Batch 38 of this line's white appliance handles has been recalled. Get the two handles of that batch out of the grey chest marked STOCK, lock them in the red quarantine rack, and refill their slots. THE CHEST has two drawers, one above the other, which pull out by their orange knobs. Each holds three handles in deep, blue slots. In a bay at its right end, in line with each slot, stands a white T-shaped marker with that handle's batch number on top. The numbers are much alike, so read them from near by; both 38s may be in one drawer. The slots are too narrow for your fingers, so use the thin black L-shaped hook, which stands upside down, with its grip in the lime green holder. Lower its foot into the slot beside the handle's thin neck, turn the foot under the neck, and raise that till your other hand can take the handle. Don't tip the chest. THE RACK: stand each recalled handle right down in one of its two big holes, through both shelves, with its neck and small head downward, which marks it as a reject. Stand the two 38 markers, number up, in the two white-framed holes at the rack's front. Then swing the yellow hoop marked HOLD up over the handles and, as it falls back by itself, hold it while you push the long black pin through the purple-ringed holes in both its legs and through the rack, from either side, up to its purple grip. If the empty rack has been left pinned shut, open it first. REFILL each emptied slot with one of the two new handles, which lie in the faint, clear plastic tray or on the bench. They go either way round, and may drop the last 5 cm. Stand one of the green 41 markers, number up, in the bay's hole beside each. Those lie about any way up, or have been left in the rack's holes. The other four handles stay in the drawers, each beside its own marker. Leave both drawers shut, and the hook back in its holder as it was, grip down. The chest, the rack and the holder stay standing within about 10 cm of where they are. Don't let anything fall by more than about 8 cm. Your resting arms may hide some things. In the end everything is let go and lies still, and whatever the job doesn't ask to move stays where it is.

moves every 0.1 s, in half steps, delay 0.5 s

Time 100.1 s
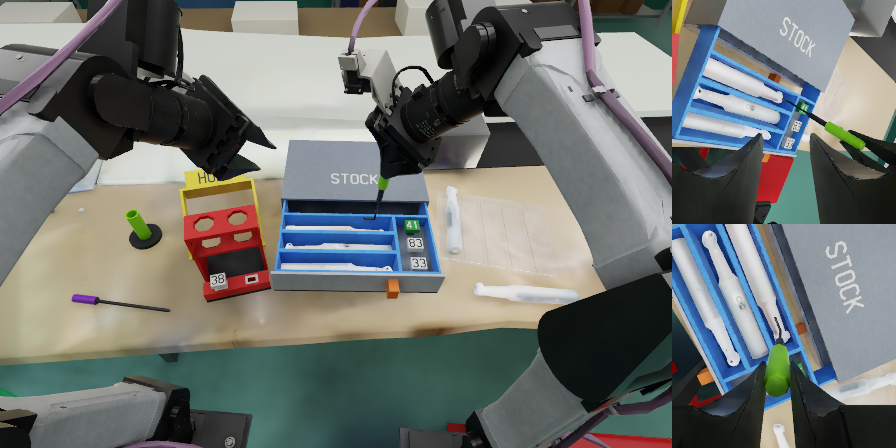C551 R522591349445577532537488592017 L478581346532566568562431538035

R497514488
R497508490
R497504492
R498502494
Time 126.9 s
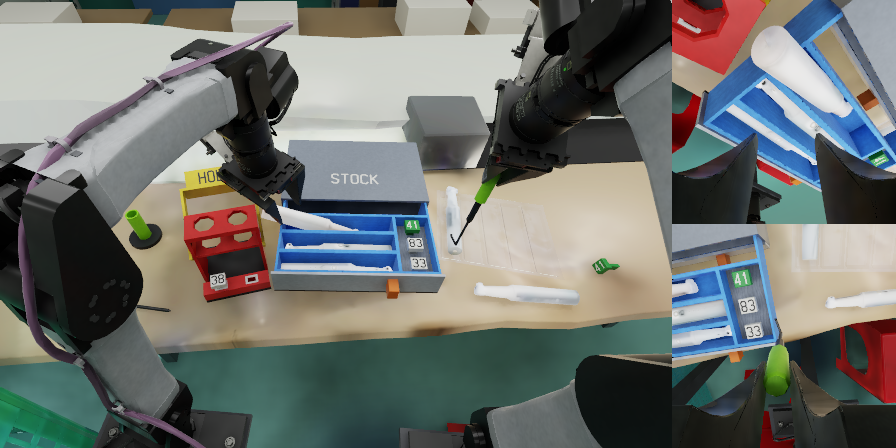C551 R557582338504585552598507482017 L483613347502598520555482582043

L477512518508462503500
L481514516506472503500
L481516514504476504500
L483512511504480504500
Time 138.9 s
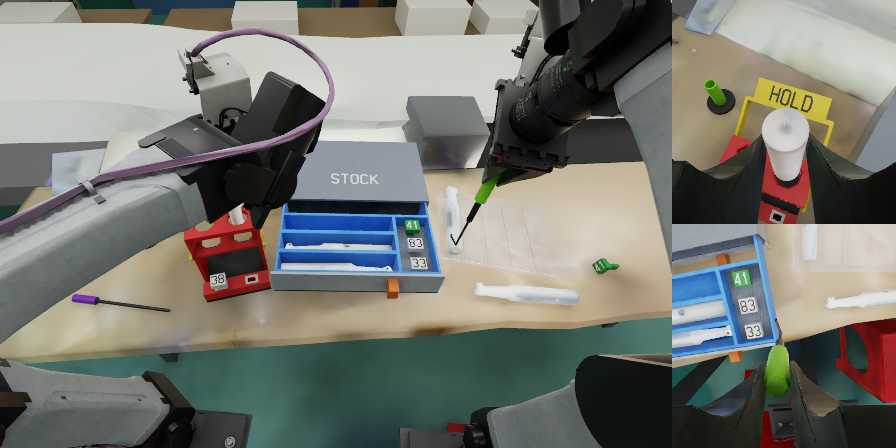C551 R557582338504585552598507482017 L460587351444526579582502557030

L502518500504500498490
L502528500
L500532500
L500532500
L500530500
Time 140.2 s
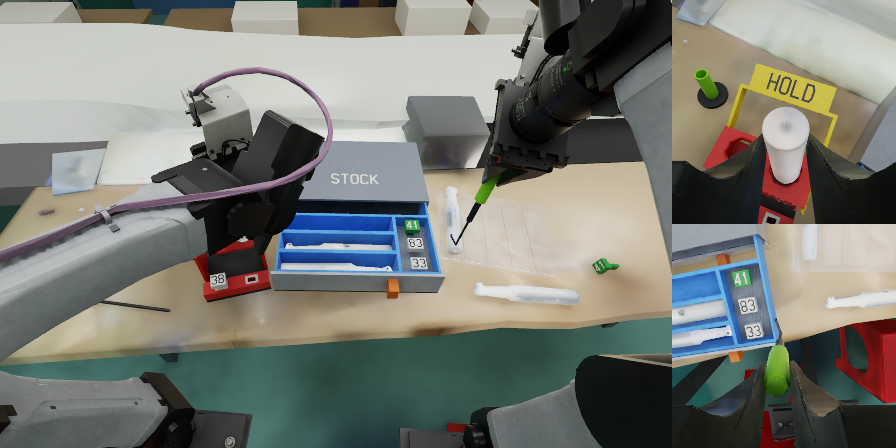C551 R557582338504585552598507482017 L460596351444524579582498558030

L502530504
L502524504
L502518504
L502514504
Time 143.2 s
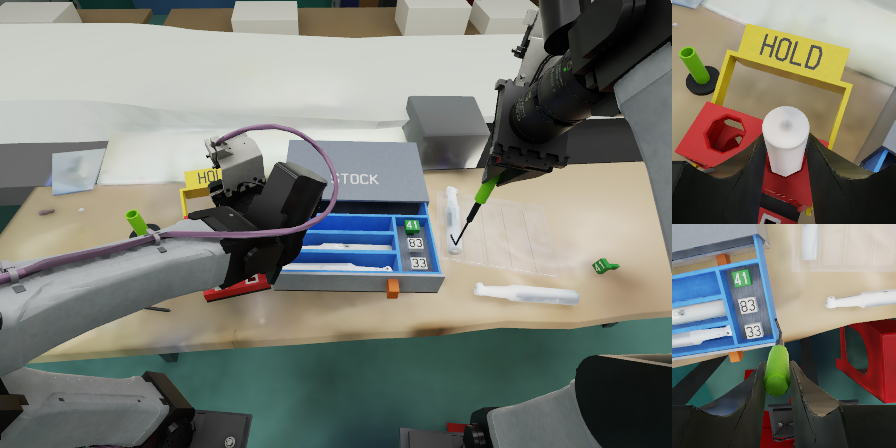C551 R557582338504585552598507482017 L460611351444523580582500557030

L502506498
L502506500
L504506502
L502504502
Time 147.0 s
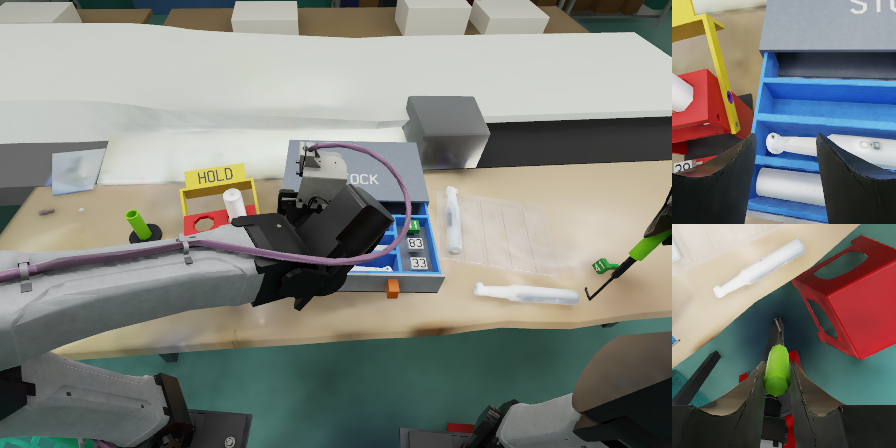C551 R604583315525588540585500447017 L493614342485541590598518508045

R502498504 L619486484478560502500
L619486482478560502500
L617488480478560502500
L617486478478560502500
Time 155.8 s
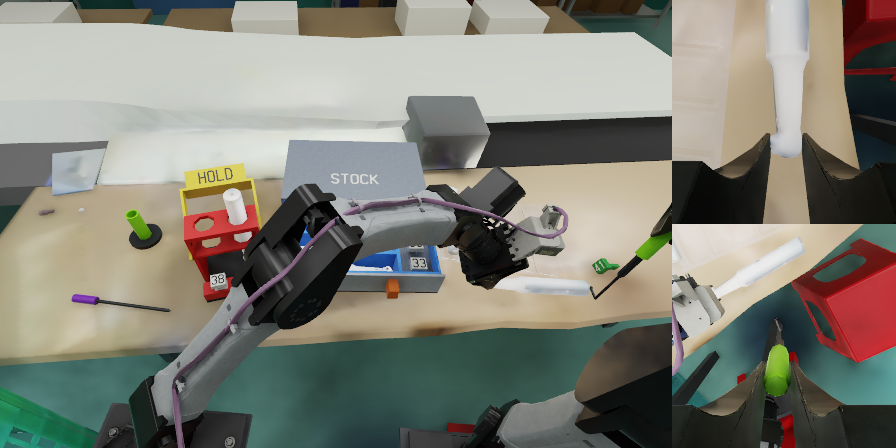C551 R605583316524588542586501448017 L581646334570571496493501400024

L494472497
L494474497
L496478496
L496490498
L498502498
L498510498
L498508498
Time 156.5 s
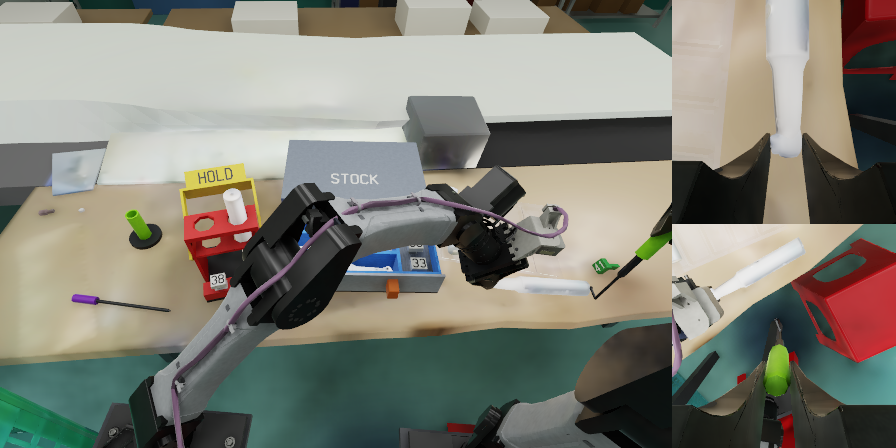C551 R605583316524588542586501448017 L580644334571570496493501400024

L498508498
L500506500
hold
hold
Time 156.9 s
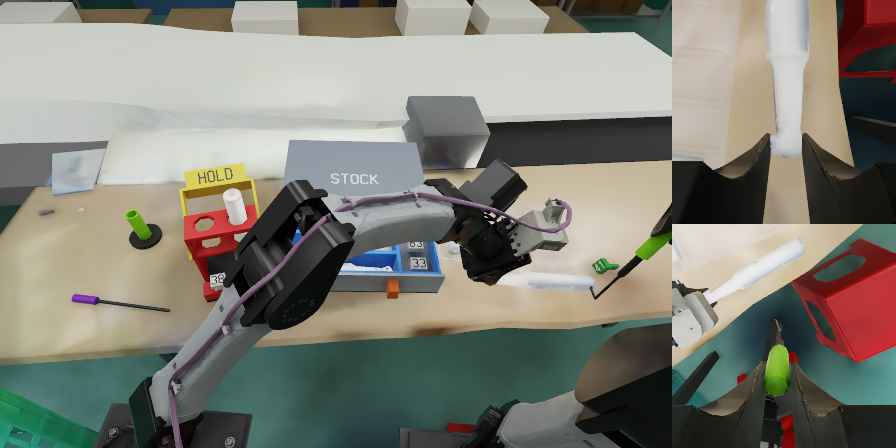C551 R605583316524588542586501448017 L580641333572569497493502400024

hold
L486484503
L472466506500500502490
L445434513500500504490
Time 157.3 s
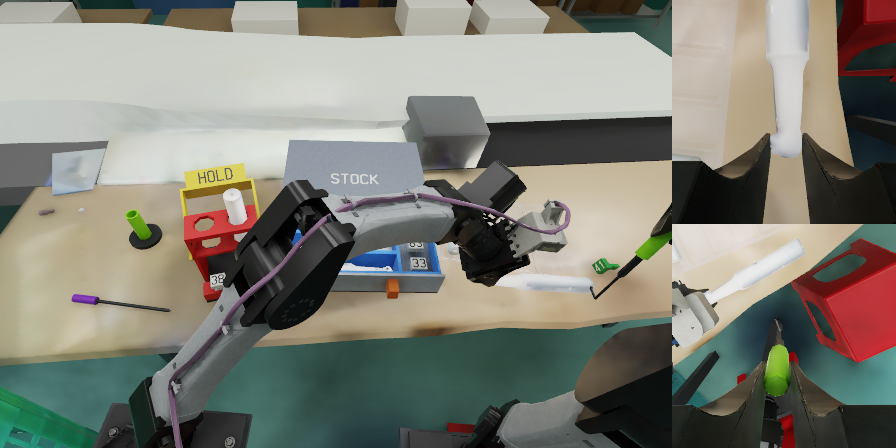C551 R605583316524588542586501448017 L580642333571570496493502400024

L431400520504500502490
L414384533508500497490
L405386540510500495490
L405416536506500498490
L412446529
L418468525
L417484521
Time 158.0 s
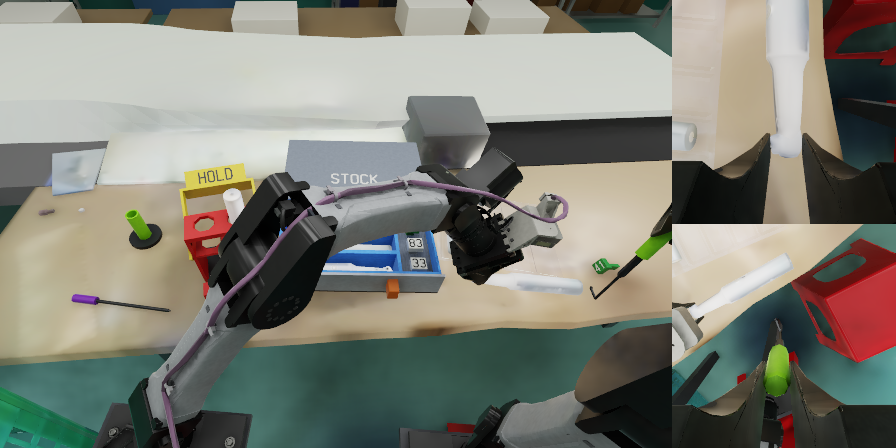C551 R605583316524588542586501448017 L569631333567574496494500400024

L415484521502504500490
L413482521
L413482521
L413484521
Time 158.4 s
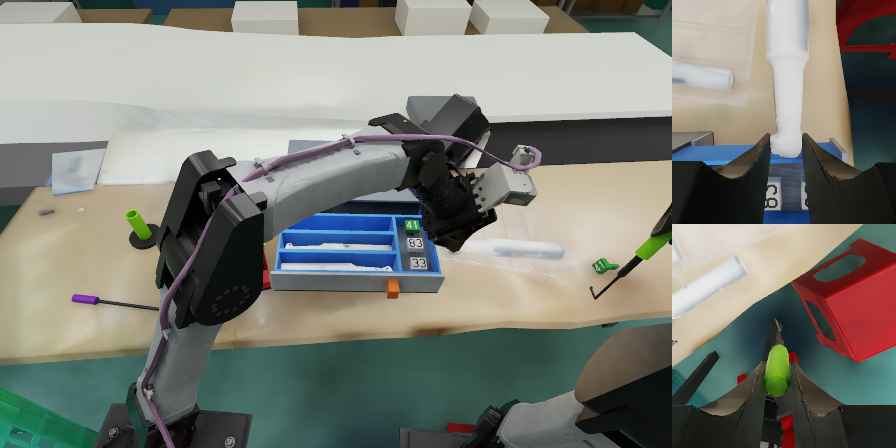C551 R605583316524588542586501448017 L554619338567574499496502400024

L413488519500504496490
L413490519
L415488517
L415488519502504496490
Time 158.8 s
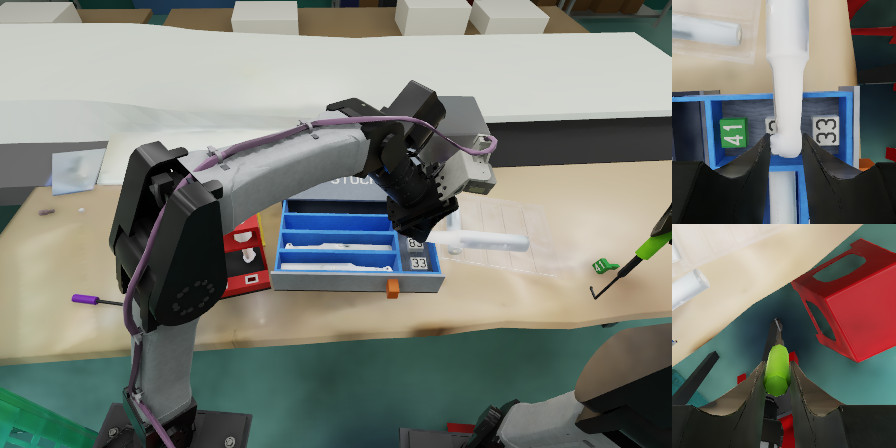C551 R605583316524588542586501448017 L542618341566575499497502400024

L417488517502506496490
L417488517502506496490
L419488519501506494490
L449492512501506494490
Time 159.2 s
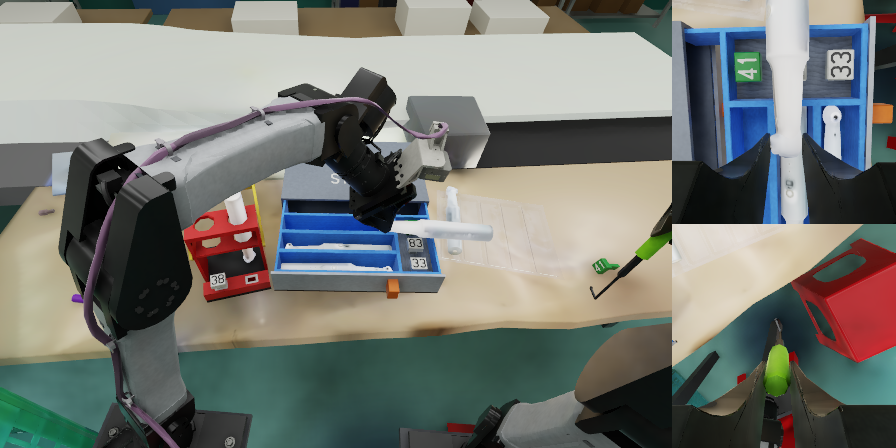C551 R605583316524588542586501448017 L527616344566575500498502400024

L449492512501506494490
L439492509500506494490
L423488516501504494490
L445486519505504492490
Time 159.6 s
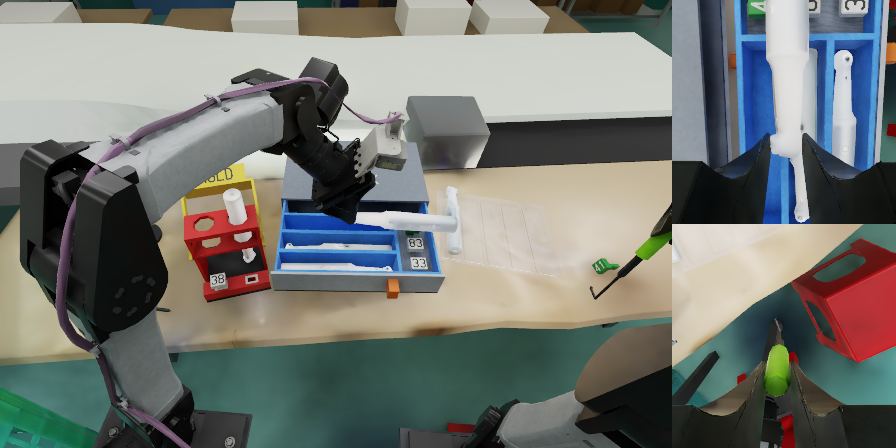C551 R605583316524588542586501448017 L512614347565576500499501400024

L459488517507506491490
L463492513505508492490
L459496513503506492490
L463498515503504492490
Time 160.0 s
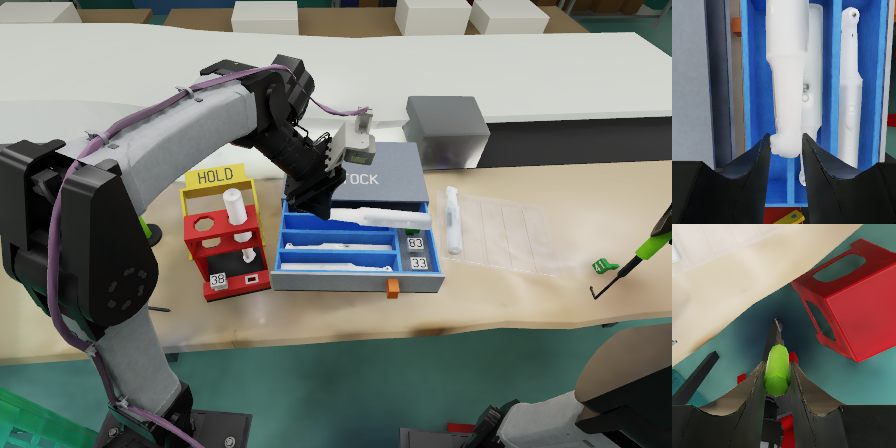C551 R605583316524588542586501448017 L501614349565576499500499400024

L473498514503504492490
L487506509501504492490
L495512506500504494490
L498518500498502494490
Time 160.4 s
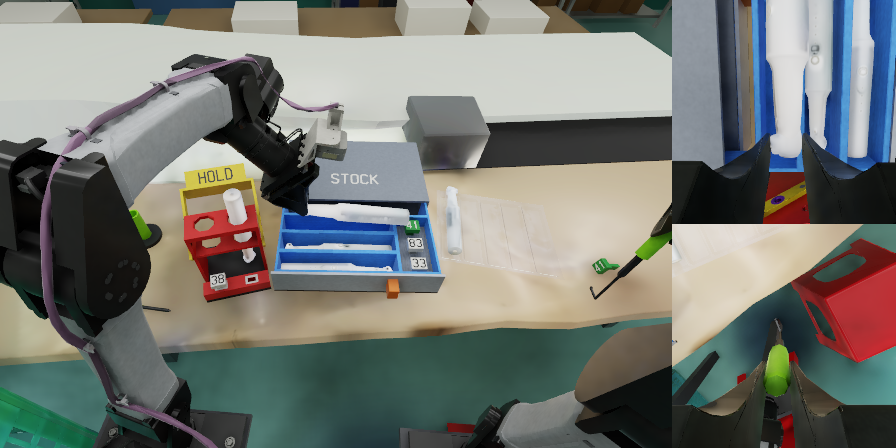C551 R605583316524588542586501448017 L491614351565576500499501400024

L498524500496502494490
L496522502498500494490
L497520506497500492490
L496514504497500492490
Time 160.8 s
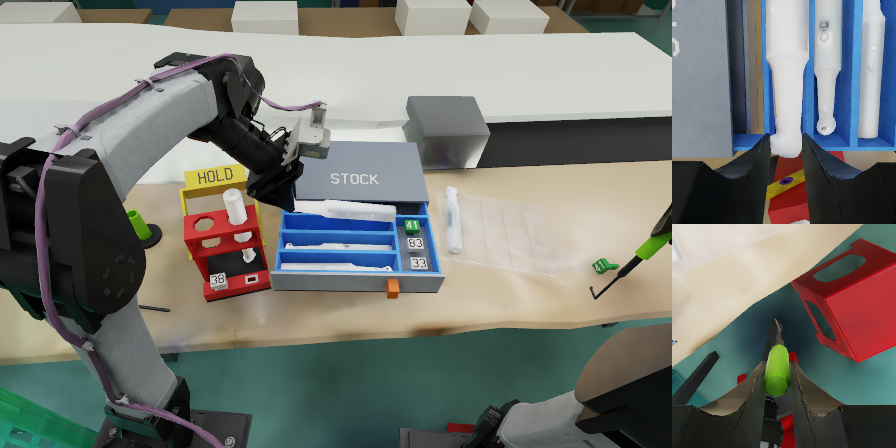C551 R605583316524588542586501448017 L488614353565576501498503400024

L498508504497500492490
L500504504500500494490
L500504504498500494490
L500504502498500494490
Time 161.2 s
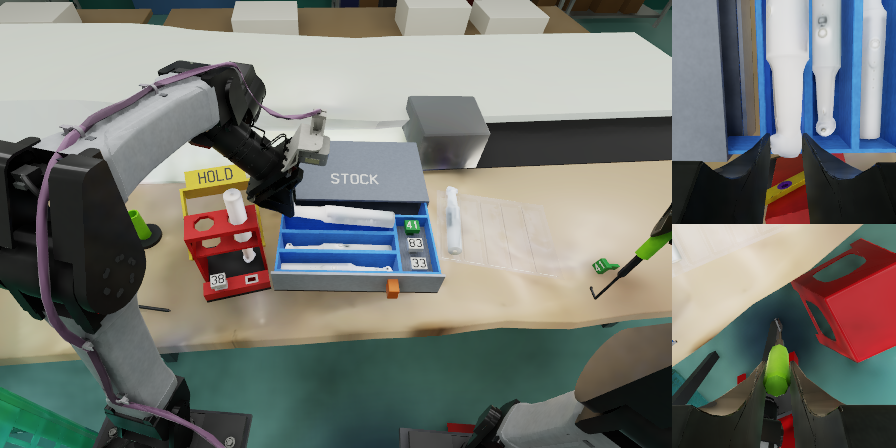C551 R605583316524588542586501448017 L487617352565576500497502400024

L500504504498500494490
L500504502498500494490
L500504502
L502506502
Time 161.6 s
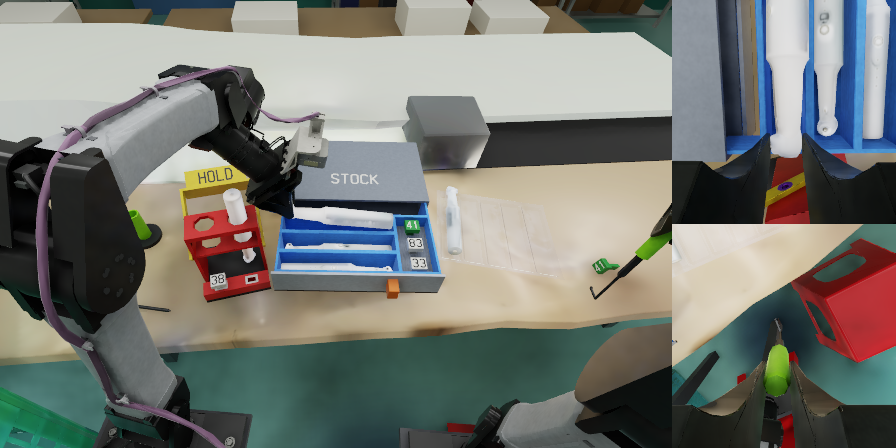C551 R605583316524588542586501448017 L487618352565576500498502400024

L502506502
L500506502
L500508500
L500508500
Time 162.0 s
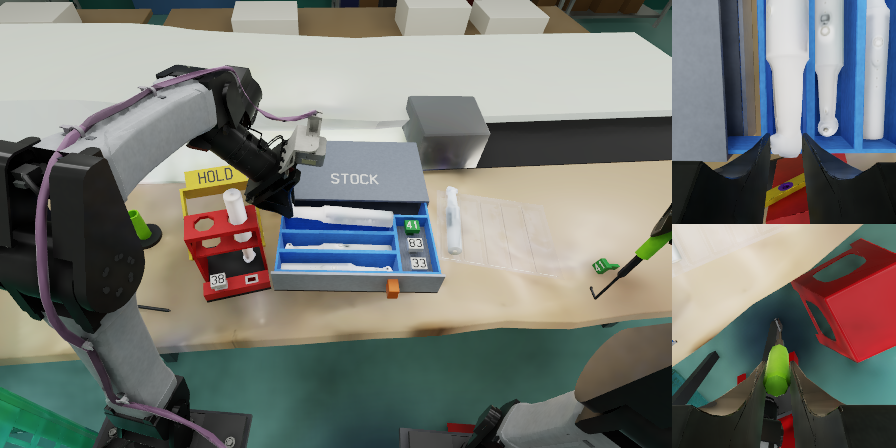C551 R605583316524588542586501448017 L487618353567574500498502400024

L498506500
hold
hold
hold
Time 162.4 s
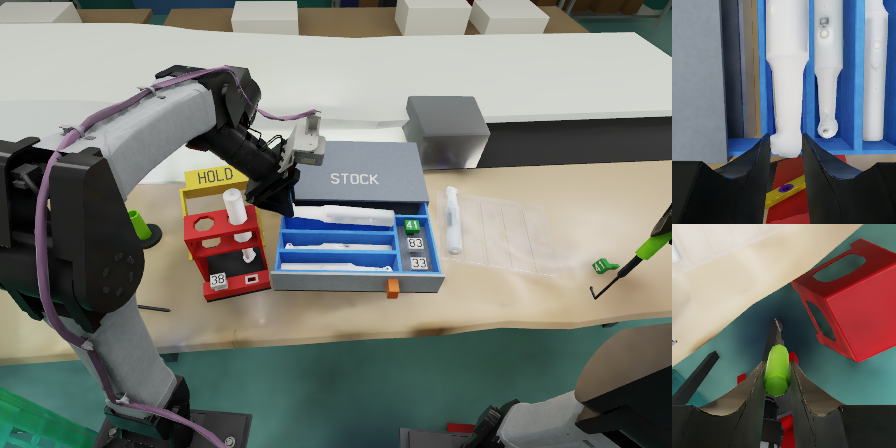C551 R605583316524588542586501448017 L487618353568574500498502400024

hold
L498506502500500498490
L496512504501500494490
L498512502
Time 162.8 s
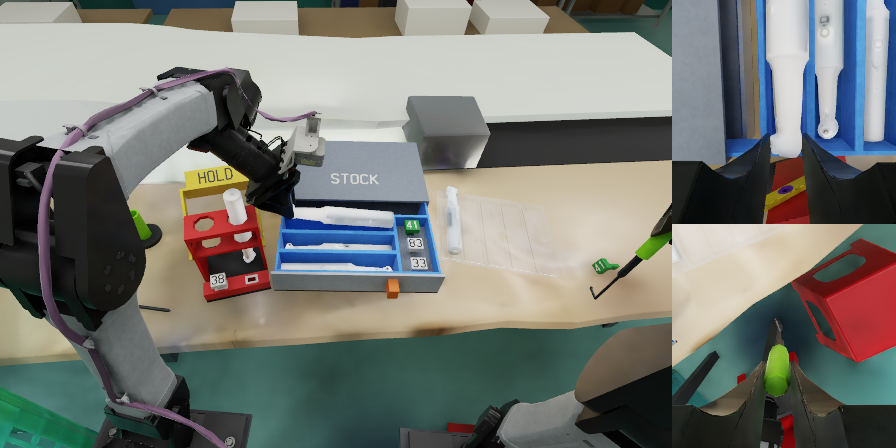C551 R605583316524588542586501448017 L487619353568574500498502400024

L500512500
L502510500
L502508500
L502512498
L502514500
L502512498
L502506498
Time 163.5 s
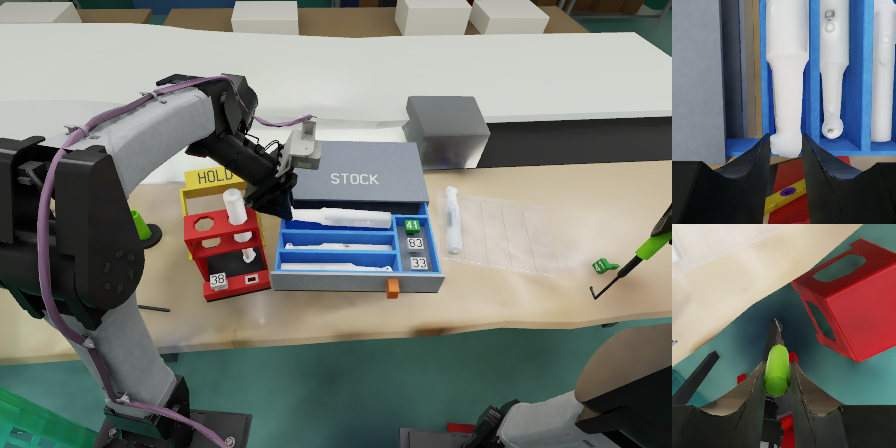C551 R605583316524588542586501448017 L486621353569573500498502400024

hold
hold
hold
hold
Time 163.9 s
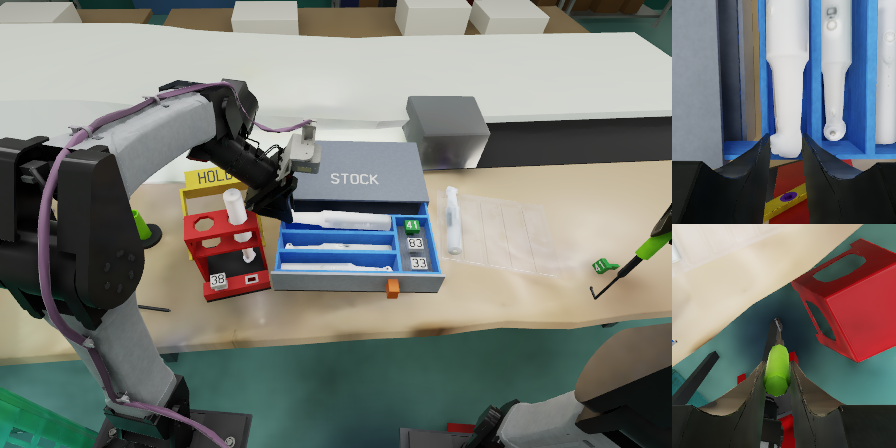C551 R605583316524588542586501448017 L486623353569572500498502400024

L502500500500500500514
L500500500500500500514
L500500500500500500512
hold
hold
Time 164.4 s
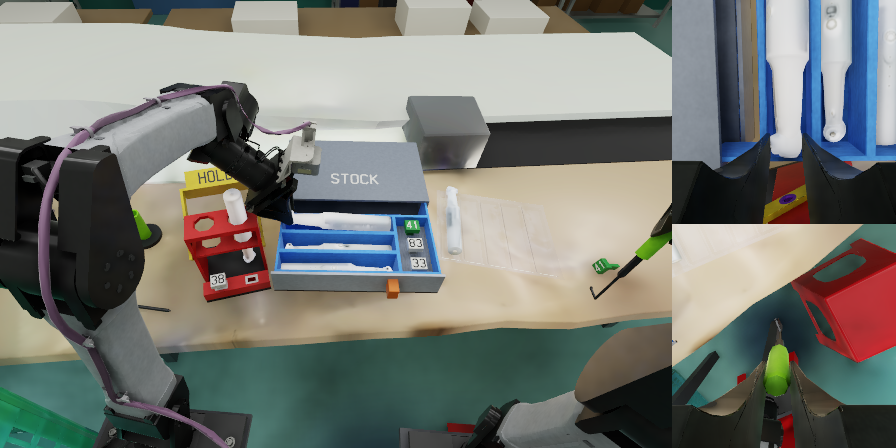C551 R605583316524588542586501448017 L486623353569572500498502400024

hold
L502460504506500501500
L506420505512500501500
L514426481507496509463
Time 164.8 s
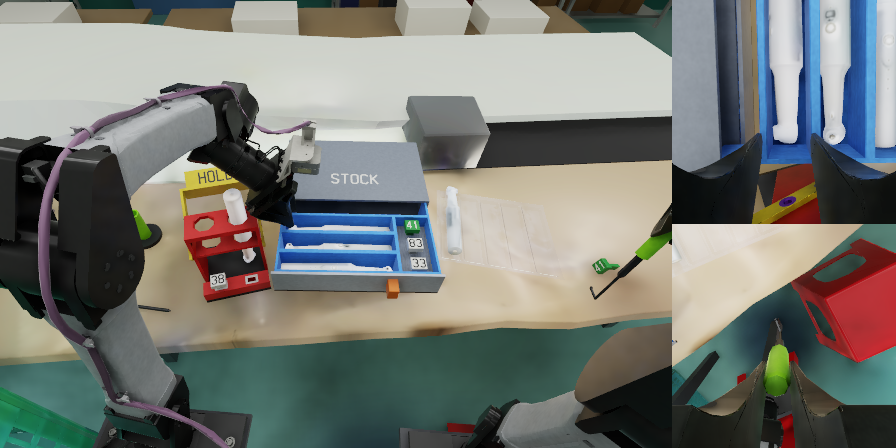C551 R605583316524588542586501448017 L487623353570571500498502400037

L520450456501490518463
L521476434492486525484
L515492418487476531500
L505504411483468536500
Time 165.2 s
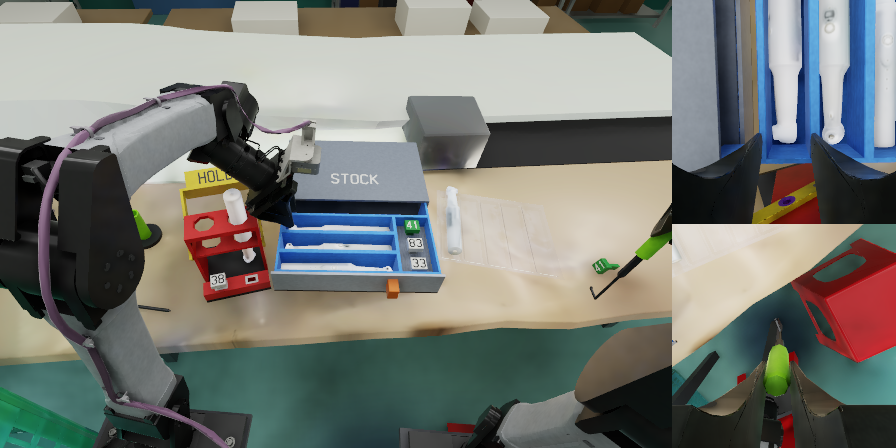C551 R605583316524588542586501448017 L487621353570571499498501400037

L498504430489468531500
L497502434495464531500
L494502430499458532500
L495502438498464528500
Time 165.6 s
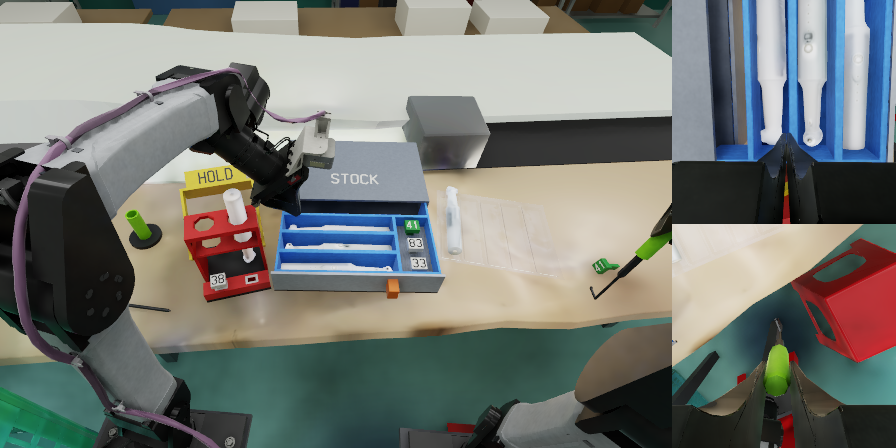C551 R605583316524588542586501448017 L491616345564577500500501400000

L489496441506456526500
L485500437510450523500
L482500427514444521500
L478496434519438514500
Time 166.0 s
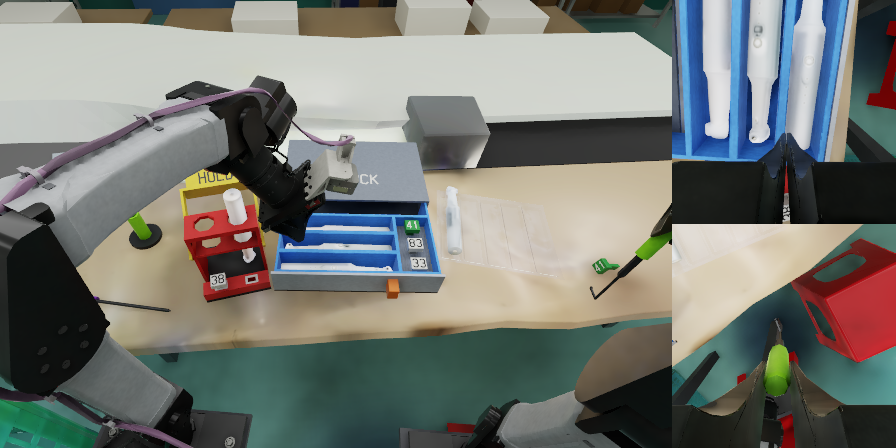C551 R605583316524588542586501448017 L493617334553585502510496401000

L475496444523434508500
L472498452524432502500
L475498466526432494500
L478500476527434488500
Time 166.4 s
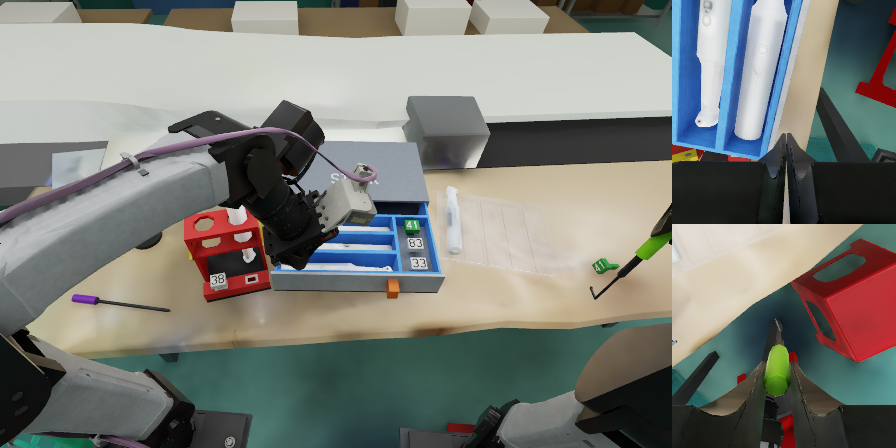C551 R605583316524588542586501448017 L493619322542590510525499403000

L491502493527436482500
L502506506526438476500
L524514526524440472500
L537520537524442472500
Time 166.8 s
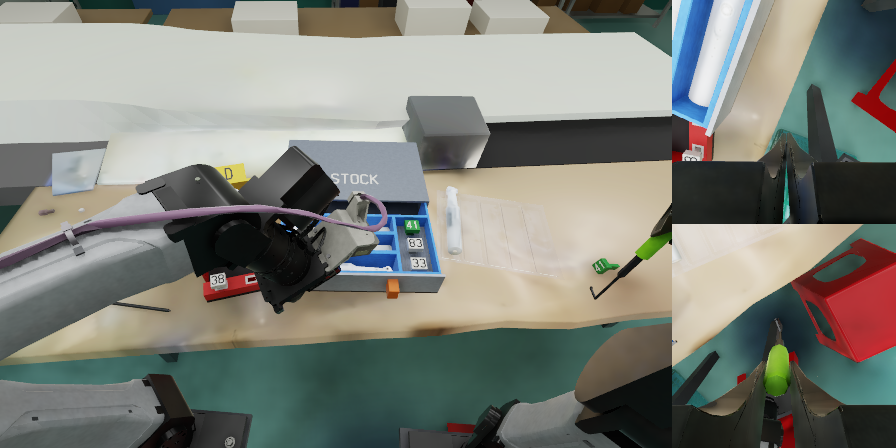C551 R605583316524588542586501448017 L492619309535590527546509412000

L542522545520448474500
L536526545514456481500
L527522540513464487500
L523516532511470489500
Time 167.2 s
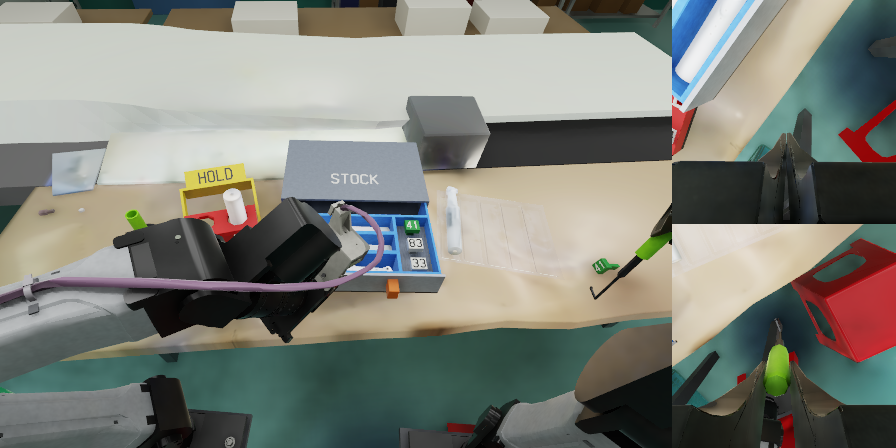C551 R605583316524588542586501448017 L494622306535582545567511427000

L516510525509476491500
L512508521509480493500
L508506519509482493500
L505506518510484495500
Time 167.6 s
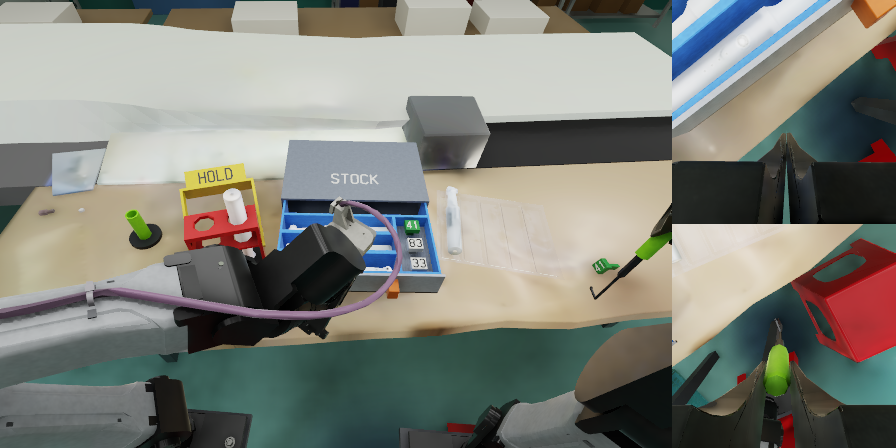C551 R605583316524588542586501448017 L503626312536573559582505443000

L505506514508486497500
L505504514508486497500
L505504514508486495500
L505504514508486495500
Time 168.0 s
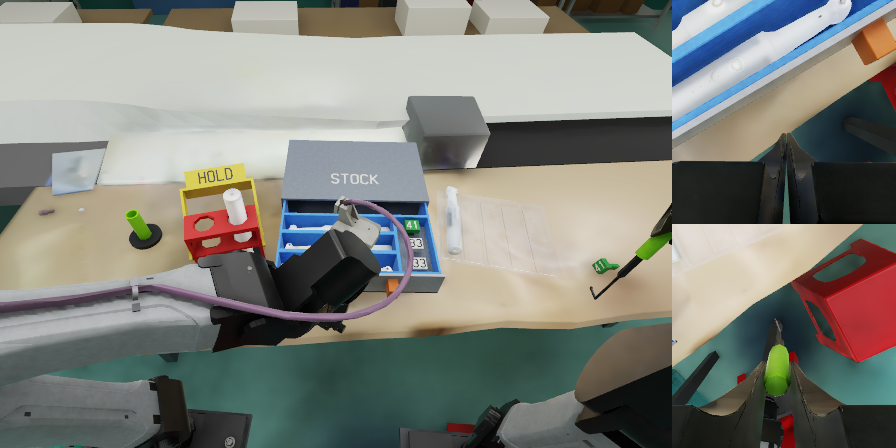C551 R605583316524588542586501448017 L507629316535569563587502450000

L501502510508488497500
L497500506506490500500
L494496504506492500500
L496496504506492500500
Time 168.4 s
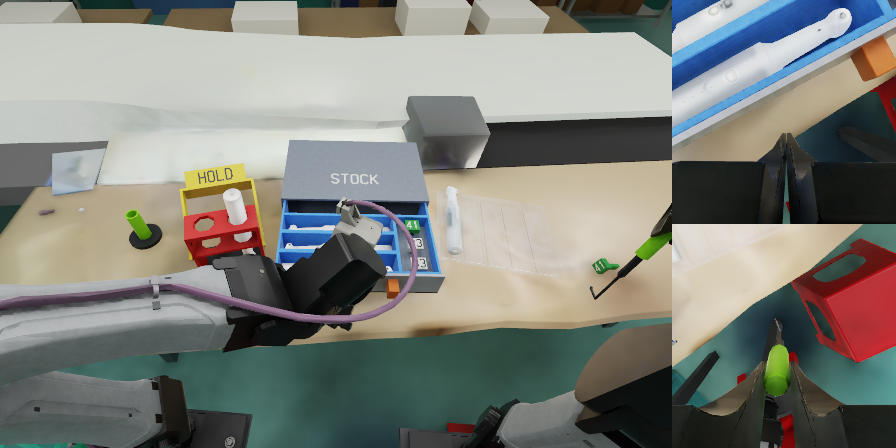C551 R605583316524588542586501448017 L509631318535567565588500453000

L496496504506492500500
L496494504506492500500
L494496504506494501500
L496496504504496502500
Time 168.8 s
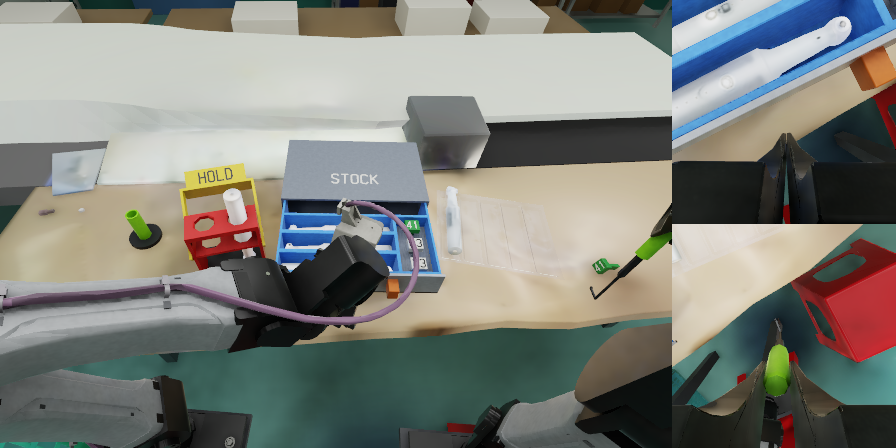C551 R605583316524588542586501448017 L510632319534566566589499455000

L496498504
hold
hold
hold
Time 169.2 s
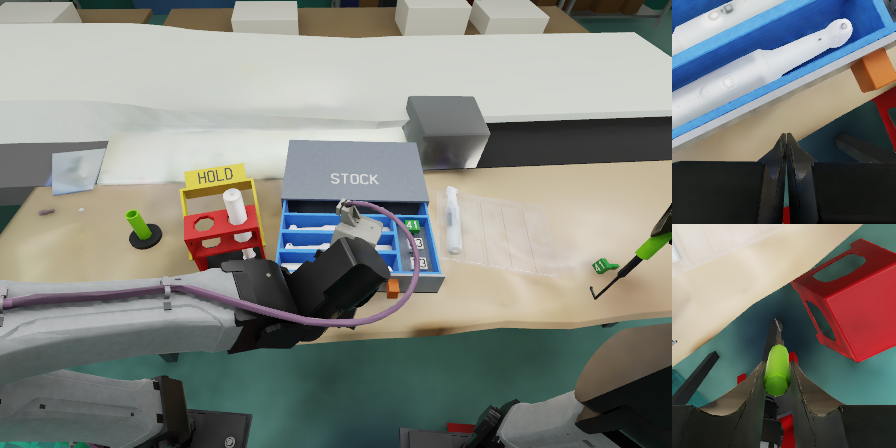C551 R605583316524588542586501448017 L510631319533565568590499456000

hold
L501500514
L500500528
L501500538
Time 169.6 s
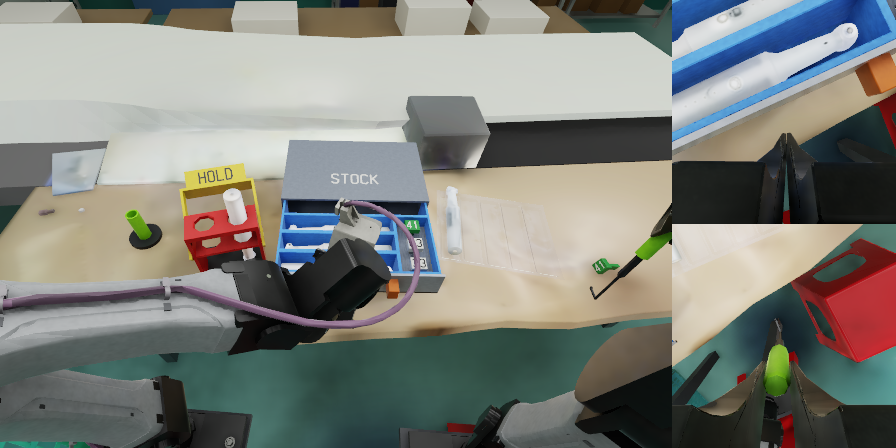C551 R605583316524588542586501448017 L510631319532565569591500458000

L500498546
L503494558500506500500
L508490572500508500500
L507482590502506500500
L506474600504506500500
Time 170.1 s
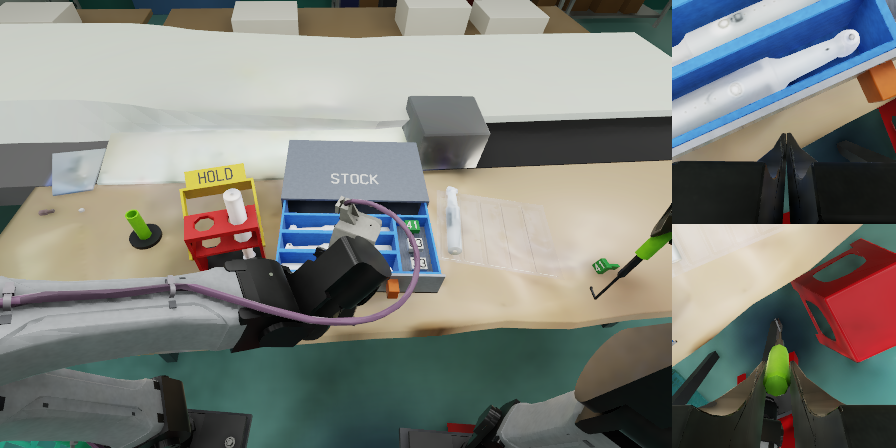C551 R605583316524588542586501448017 L510631321531564570591500459000

L507470580506506500500
L509470582508506499500
L508470592508506497500
L507468584508504497500
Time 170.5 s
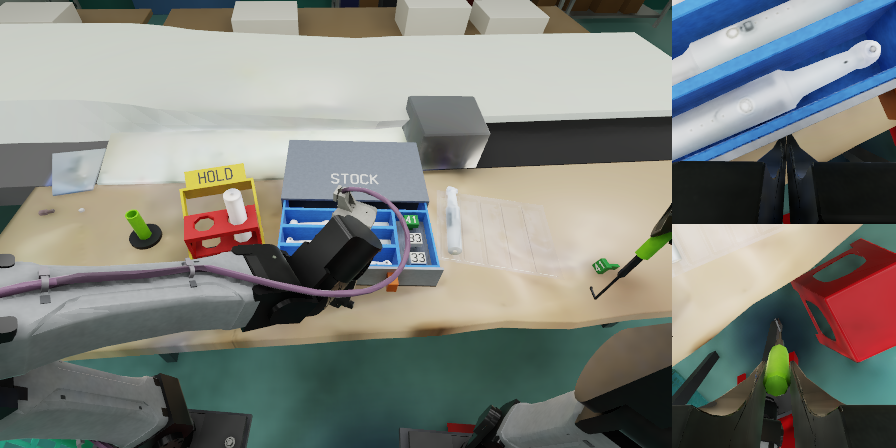C551 R605583316524588542586501448017 L509634329531566568591500459000

L507466584508504497500
L507466584510504497500
L507466586510504495500
L506466578510504495500
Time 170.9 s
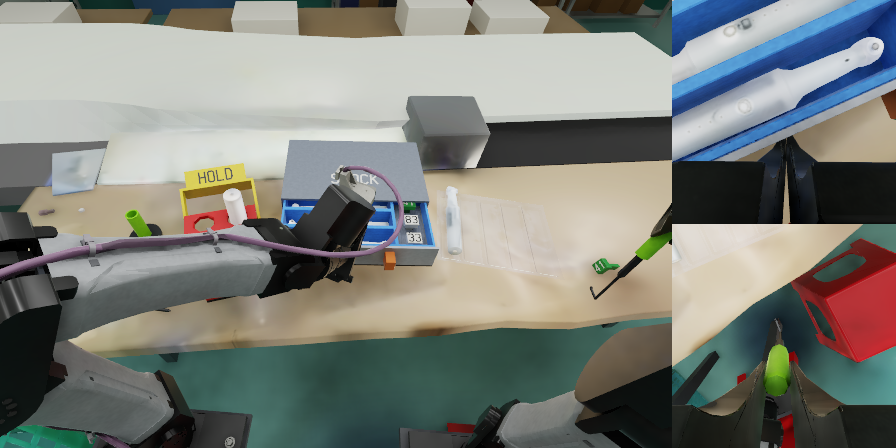C551 R605583316524588542586501448017 L509635340530568567591500459000

L508466568508506495500
L507466562508504497500
L506466554508504495500
L506466548510504495500
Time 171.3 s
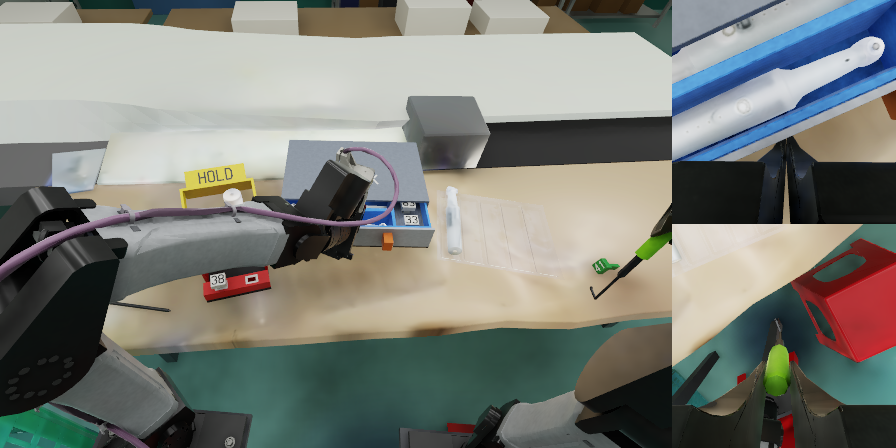C551 R605583316524588542586501448017 L509635351530568567591500459000

L506466546508504495500
L506466544510504495500
L506466546510502495500
L506466546508502495500
